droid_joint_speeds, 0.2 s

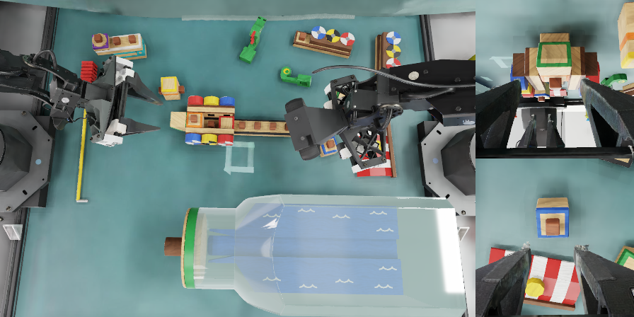R joints -7 -5 38 -1 57 -22, 38 -188 90, 0 -1 -100, 96 27 0, 33. L joints 31 -10 65 79 -24 127, 83 163 77, -4 -71 -70, 100 -5 0, 45. Camera -126 4 667, 21 -1 -98, 1 -100 1

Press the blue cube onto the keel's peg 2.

[0.00, 0.15, 0.08, -0.02, -0.23, 0.01, 0.52, 0.00, 0.00, 0.00, 0.00, 0.00, 0.00, 0.31]
